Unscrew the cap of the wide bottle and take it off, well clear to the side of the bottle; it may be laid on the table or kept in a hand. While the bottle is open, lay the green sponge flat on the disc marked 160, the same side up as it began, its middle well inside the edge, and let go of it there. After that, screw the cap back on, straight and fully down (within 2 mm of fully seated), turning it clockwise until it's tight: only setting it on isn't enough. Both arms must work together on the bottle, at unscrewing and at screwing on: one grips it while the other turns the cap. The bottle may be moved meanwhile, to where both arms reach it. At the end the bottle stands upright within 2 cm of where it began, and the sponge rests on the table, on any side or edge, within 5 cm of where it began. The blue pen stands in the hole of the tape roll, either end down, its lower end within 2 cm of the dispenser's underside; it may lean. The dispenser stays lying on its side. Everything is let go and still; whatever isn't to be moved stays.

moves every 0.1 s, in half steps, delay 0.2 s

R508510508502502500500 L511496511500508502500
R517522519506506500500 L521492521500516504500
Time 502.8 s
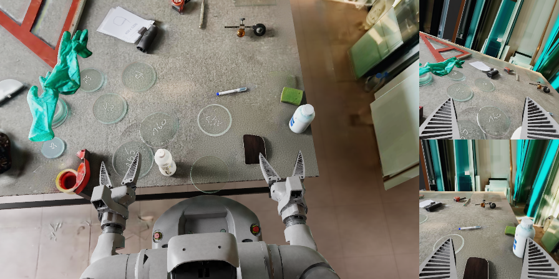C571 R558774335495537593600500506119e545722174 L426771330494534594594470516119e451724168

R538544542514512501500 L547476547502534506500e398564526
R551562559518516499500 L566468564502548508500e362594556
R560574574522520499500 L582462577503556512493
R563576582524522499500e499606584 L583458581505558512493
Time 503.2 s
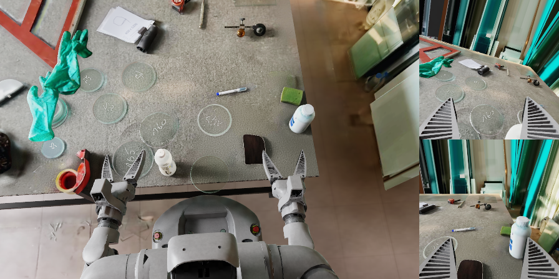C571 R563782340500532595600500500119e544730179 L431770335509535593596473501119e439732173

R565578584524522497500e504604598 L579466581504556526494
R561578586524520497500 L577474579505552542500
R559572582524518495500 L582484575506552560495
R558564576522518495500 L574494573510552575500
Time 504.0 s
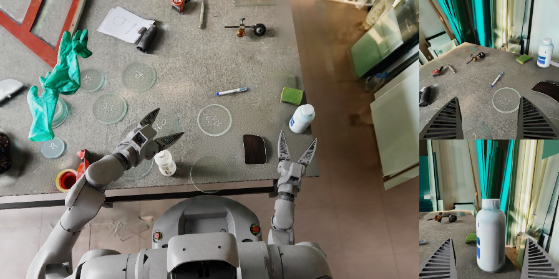C571 R587814366527505596596501473119e542763217 L470768362548559565561531427102e380736243

R500494504 L498476532507512516500
L493476522508502504500
L498496506
hold
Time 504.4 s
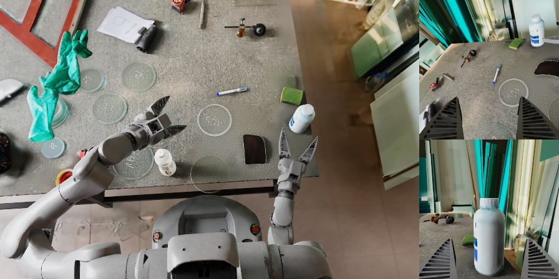C571 R588814367527504596596500473119e543764220 L471764368545563563547543423102e373722261

hold
L498498502
hold
hold
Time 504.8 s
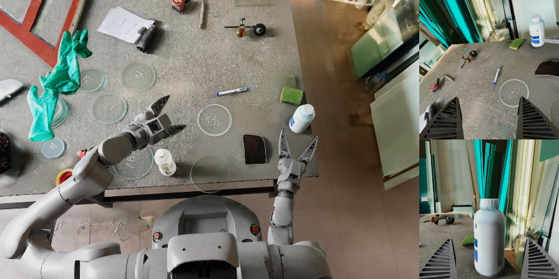C571 R587813368527503596596500473119e543765220 L470764369545563563547543423102e373722261

hold
R507502518
R512502537
R522504571
R530506596
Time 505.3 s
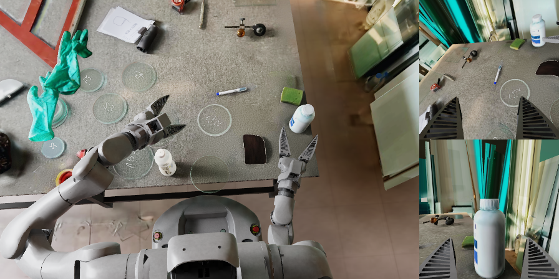C571 R588813371527503596596501473119e544766224 L470764369545563563547543423102e373722261

R527500590
R522498573
R515502545500500500488
R511500525500500500488
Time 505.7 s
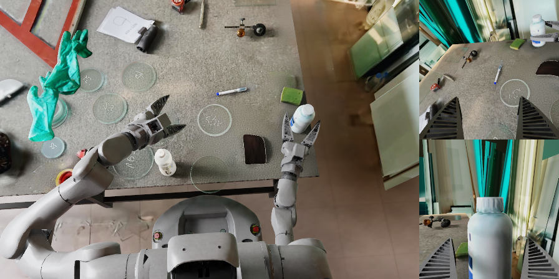C571 R593814387527503596596500473119e546769235 L470764369545563563547543423102e373722261

R506502508498500500460
R504502502498500500460
R504504500498500500466
R504504498500500500468
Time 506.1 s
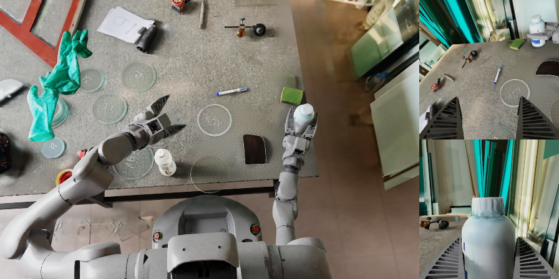C571 R594814391527503596596501473088e547770240 L470764369545563563547543423102e373722261

R504504498500500500468
R504504498498500500468
R502502498
hold
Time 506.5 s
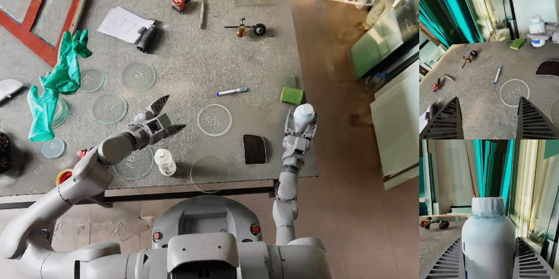C571 R594814391527503596596501473087e547770240 L470764369545563563547543423102e373722261

hold
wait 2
R498488498 L508502506502502504500
R496474498 L515504513506504508500
R476450493502496500490 L530502532513510519495
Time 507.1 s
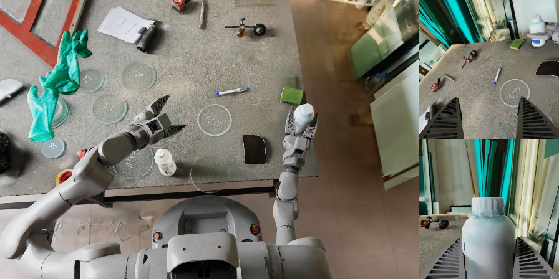C571 R594814390527504596596500473087e547769239 L471765369545563563547544423102e374721262

R457434489502494500490 L546506543516514527495
R417452477502484500490 L550490563522516531495
R392472465502476498490 L556486571526518534500
R374488458500472498490 L558484572526524538500
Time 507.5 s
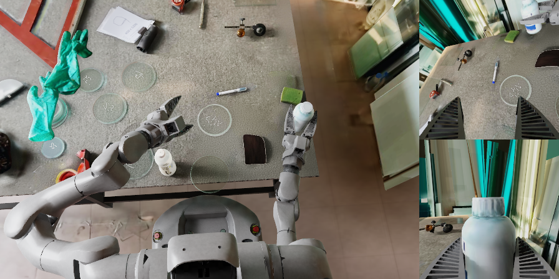C571 R589805388524504597597501476087e546768231 L479771372540566563532555423096e377718276

R366486458502470498490 L560484566524526539500
R362488456502468498490 L557478555527540548494
R364488456502468500490 L554482539527556556494
R364488456502468500490 L544474533532570564495
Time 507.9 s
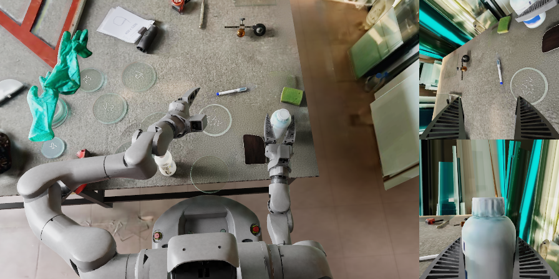C571 R564804380505505600600501495087e546765219 L491775382534567566499570429092e388707298

R364488456504470498490 L541476522534582572500
R370492458504472498490 L541480512534586574500
R376498459502472498490 L541484510532588572500
R406516468502480498490 L539498492518576565495
